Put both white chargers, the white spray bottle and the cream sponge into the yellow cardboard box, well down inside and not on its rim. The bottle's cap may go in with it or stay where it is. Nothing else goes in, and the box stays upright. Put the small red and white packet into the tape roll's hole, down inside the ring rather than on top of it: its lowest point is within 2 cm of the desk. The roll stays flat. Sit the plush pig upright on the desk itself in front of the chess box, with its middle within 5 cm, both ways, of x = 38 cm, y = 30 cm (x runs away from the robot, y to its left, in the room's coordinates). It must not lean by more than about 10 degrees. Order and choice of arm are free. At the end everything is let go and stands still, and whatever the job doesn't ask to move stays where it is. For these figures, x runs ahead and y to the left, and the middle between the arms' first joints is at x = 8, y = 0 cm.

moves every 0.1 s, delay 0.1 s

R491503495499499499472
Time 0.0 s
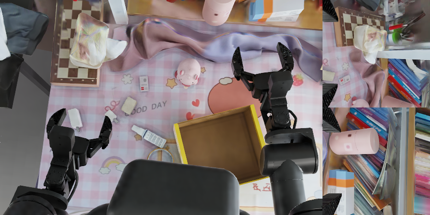C581 R567766340488529595599499512105e578722197 L454764292516557580598498482105e433695162

R482507490498497499472
R473510485497494499476e517495496
R471512483496492498489e524493498
R469512482495490496500
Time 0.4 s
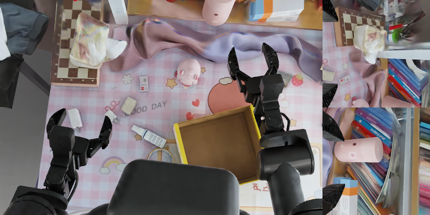C581 R560769337484532594598498517078e580722196 L454764292516557580598498482105e433695162

R468512482495491496500
R469510482495491496500
R469511482495490497500e514496503
R470510483495490497500e515496505
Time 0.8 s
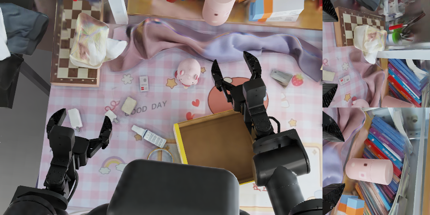C581 R547774330474539588595494530077e584720195 L454764292516557580598498482105e433695162

R470511483495490496500
R469509484495490496500
R469510484495490496500
R469508484495489497500
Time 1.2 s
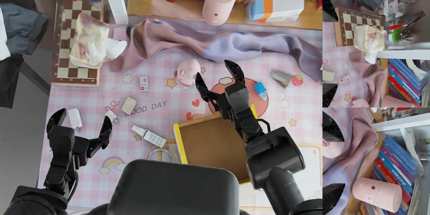C581 R535779324465548580590492544077e588719197 L454764292516557580598498482105e433695162

R469509483495489497500
R471509485495490496500
R470509484495490496500
R469508484495490496500
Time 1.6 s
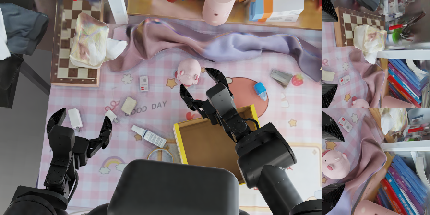C581 R523783317456556570582492557077e589720201 L454764292516557580598498482105e433695162

R469509484495489496500
R469508485495489497500
R470509485495490497500
R471510484495491496500
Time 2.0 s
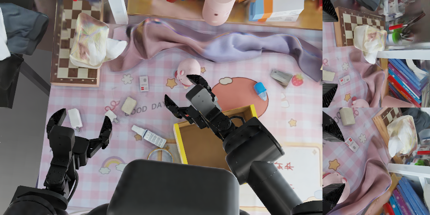C581 R511787311450564559572494569077e588722207 L454764292516557580598498482105e433695162

R469510483495490497500
R469510484495490497500
R471511485496491496500
R481505491498494498500
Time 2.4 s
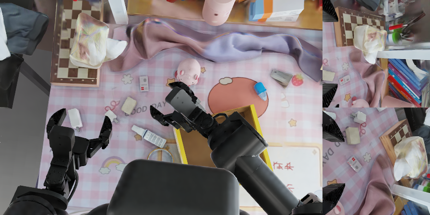C581 R499792305446571546562496578077e585724213 L454764292516557580598498482105e433695162

R484506491498495499500
R485509491497495498500
R482508490497495498500
R489504495499497499500
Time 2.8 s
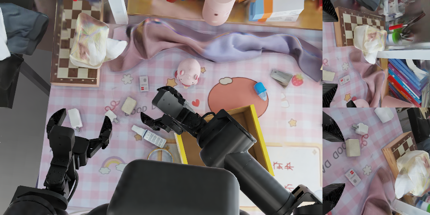C581 R492795301445573539556498583077e582725217 L454764292516557580598498482105e433695162

R492505496499497499500
R493507496498497499500
R492506496498497499500
R494506497e500500511
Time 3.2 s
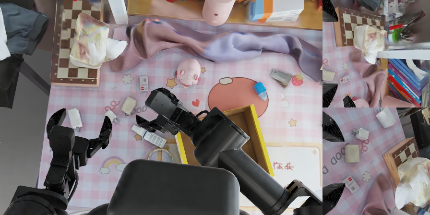C581 R489797299444575536553499585077e580725220 L454764292516557580598498482105e433695162

R494505497499498499500e501499510
R497506498499497498500
R496506497
R496504498
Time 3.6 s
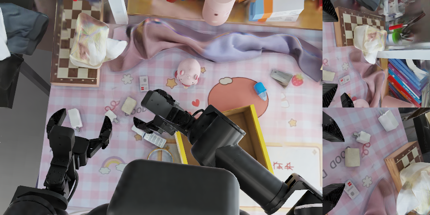C581 R487799298444576532550500587077e580725223 L454764292516557580598498482105e433695162

R497502498
hold
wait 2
R490509502500499500500
R482517504
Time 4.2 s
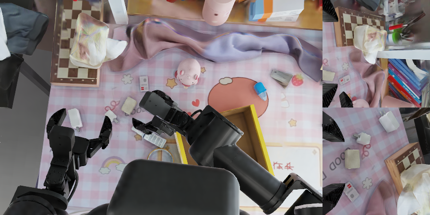C581 R485801298444576532549500587077e577726224 L454764292516557580598498482105e433695162

R479522505
R479524507
R488516504e490499515
R493511504500499499493e496498515
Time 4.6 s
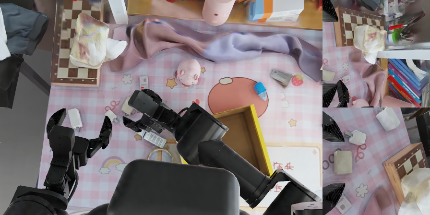C581 R477808300444576532549500587077e571726228 L454764292516557580598498482105e433695162

R494511506501498499493
R495508503500500500486
R498503500499500500486
R500500500500500500486
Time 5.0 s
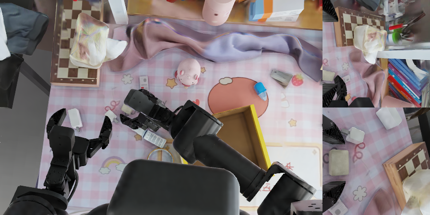C581 R475812302444577531548500588067e569726232 L454764292516557580598498482105e433695162

R500499501500500500486
R500500501500500500486
R500500500500500500486
R500500500500500500486
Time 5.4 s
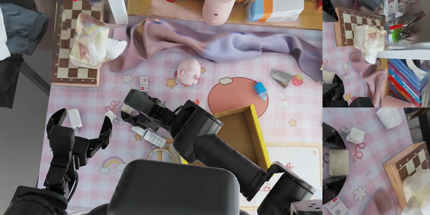C581 R475812302444577531548500588049e568726232 L454764292516557580598498482105e433695162

R500499500500500500486
R500499500500500500486
R500500500500500500486
R501501500500500500493
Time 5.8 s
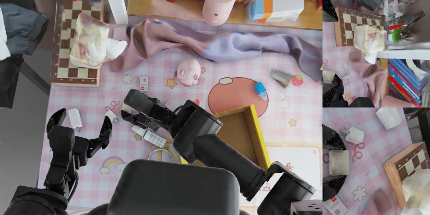C581 R475812302444577531548500588044e568726232 L454764292516557580598498482105e433695162

R501501500500500500493
R500492500500500500493
R500484500
R499475500
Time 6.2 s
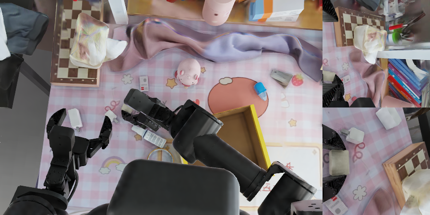C581 R475810302444577531548500588045e569726232 L454764292516557580598498482105e433695162

R500472500e512498506
R499482500e509498507
R500493503
hold
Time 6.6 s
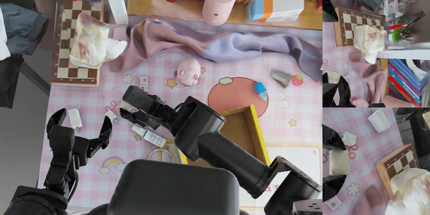C581 R475802302444576531548500587045e573725233 L454764292516557580598498482105e433695162

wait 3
R503482498500496500490
R505465496500492500490
R512460495501491501490
R520466489501491501490
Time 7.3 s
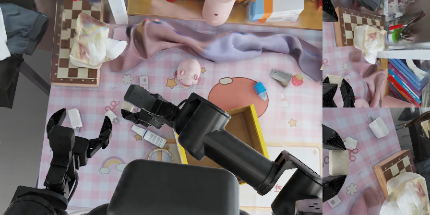C581 R477794300442577527542501591045e578724235 L454764292516557580598498482105e433695162

R527477485501491500490
R526482484501492500490
R527486484500492500490
R527487483500491500490
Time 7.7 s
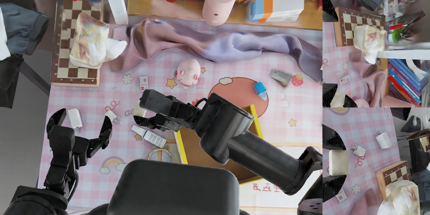C581 R487784294439576520530500595045e592719235 L454764292516557580598498482105e433695162

R528488484501492499490
R527487483500492500490
R526487482500491500490
R528488484500491500490
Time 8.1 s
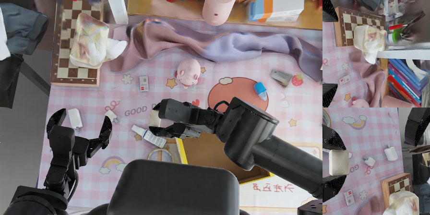C581 R499779285437577511517500599045e606711234 L454764292516557580598498482105e433695162

R528488484500491500490
R529490484501492500490
R529493484501492500490
R530497481500492500490
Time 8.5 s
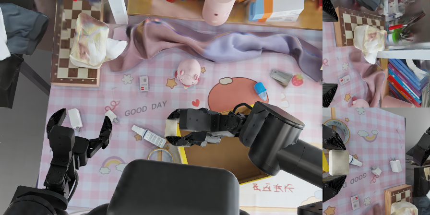C581 R510774277435576503504500600045e618701231 L454764292516557580598498482105e433695162

R530504483500492499490
R530510483500492499490
R525520485499492499490
R522528486499492499490
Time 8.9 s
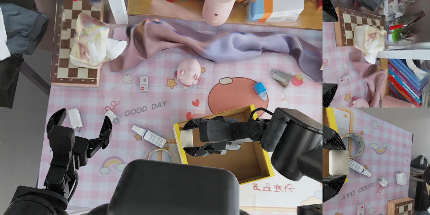C581 R520776272436576497494499600045e624694228 L454764292516557580598498482105e433695162

R515533490499492500490
R512536492499492499490
R506536496500493499490
R502535498500493500490
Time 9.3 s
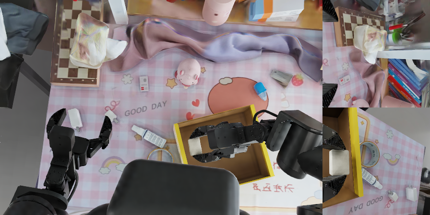C581 R525789268437577489482499598045e623696228 L454764292516557580598498482105e433695162

R501533499499494500490
R501528500499495500490
R500522501500496500490
R500513500
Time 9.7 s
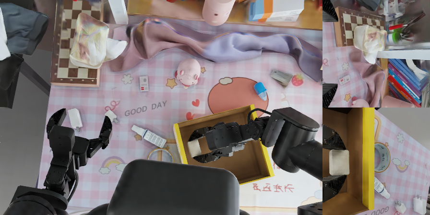C581 R526801267438576483473500596045e618702231 L454764292516557580598498482105e433695162

R499510500
R499511500
R499511500
R500509500
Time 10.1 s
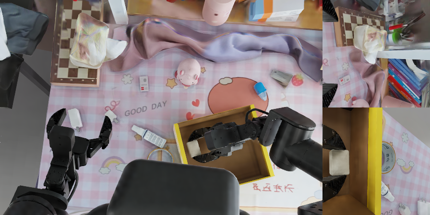C581 R526806267438577482472500596045e615704232 L454764292516557580598498482105e433695162

R499508500
R499508500
R499508500
R499507500
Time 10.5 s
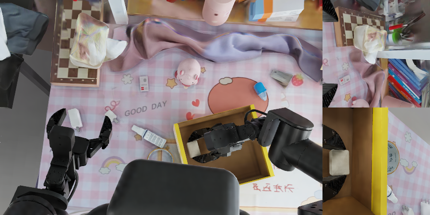C581 R526809267438577482472500596045e614706232 L454764292516557580598498482105e433695162

R499504500
hold
hold
hold
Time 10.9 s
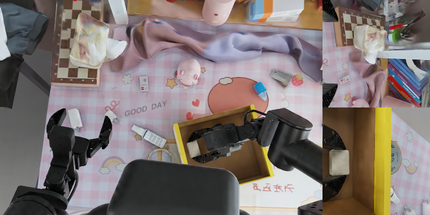C581 R526810267438577482473500596045e613706232 L454764292516557580598498482105e433695162

R499500500500500500514 L494501502
R500499500500500500513 L487501504
R500490500500500500510 L481501505e475499507
R500480500 L480502505e469498508
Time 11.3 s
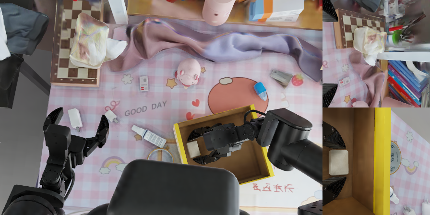C581 R525809267438577482472500596056e614705232 L450764293516557580598497483105e431695163

R500470501501503498500 L481502505
R500465500501507497500 L482502505
R498465498501507498500 L485501505
R497466499501509497500 L484501505e482498506
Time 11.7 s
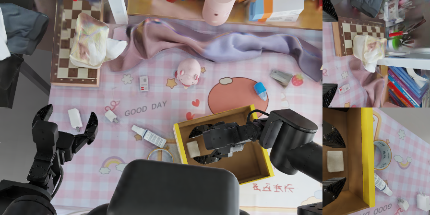C581 R526798268440579487479500598056e619700230 L444765295516558580598498482105e424695165

R495464500502512495500 L482501505e479497507
R495471498502508497500 L485501504
R488473498501508497500 L484502504
R486473502501512495500 L481501506
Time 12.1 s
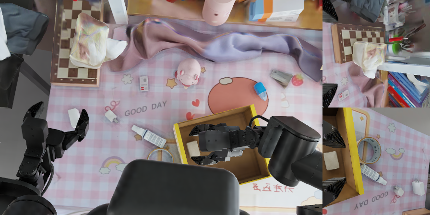C581 R525786269446584499495499600057e621698227 L437766297516558580598498482105e418695168

R471472502502512496500 L476501507
R467480502502512496500 L477501507
R463489502502512496500 L479501506
R463496503502512496500 L482501505
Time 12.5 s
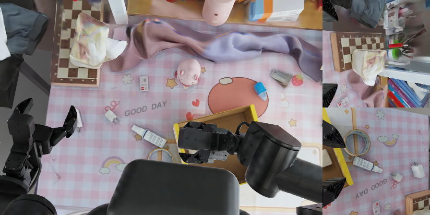C581 R515779271452587510512496599057e614706228 L430766299516558580598498482105e416695169

R466501502501510497500 L486501504
R471504501501509497500 L490501504
R476508502501509496500 L495500503
R476510499500508497500 L498499501
